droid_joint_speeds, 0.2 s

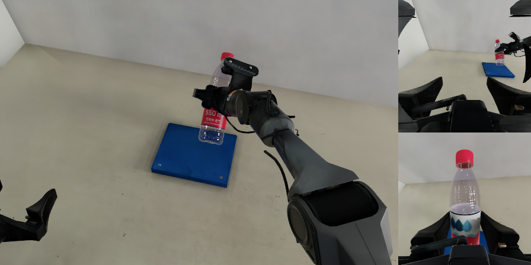R joints 28 139 -114 10 21 17, 553 39 103, 61 42 -67, 23 -91 -36, 61. L joints 0 6 -2 2 23 -6, 176 304 187, 93 5 -36, 7 -100 4, 99. Camera 18 -54 691, 58 16 -80, 26 -97 0

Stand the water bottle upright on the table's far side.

[-0.18, 0.00, 0.57, 0.34, -1.43, -0.80, 0.80, -0.04, 1.43, -0.85, -0.46, 0.44, 0.22, 0.39]
